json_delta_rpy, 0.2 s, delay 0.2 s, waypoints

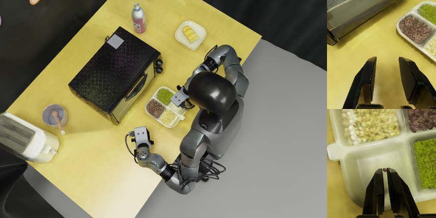R 172 -27 14, 8 48 -87, 98 -18 0, 5. L 219 184 70, 59 -57 -58, -69 -72 1, 30. Camera -13 325 1232, 18 -23 -96, -79 -62 0

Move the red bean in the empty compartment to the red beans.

{"right": {"position": {"x": -1.7, "y": 0.2, "z": 3.2}, "rotation": {"roll": -0.3, "pitch": 0.3, "yaw": 0.1}, "grip": 0.00}, "left": {"position": {"x": 0.5, "y": -0.2, "z": 0.2}, "rotation": {"roll": 0.4, "pitch": 0.4, "yaw": -0.4}}}
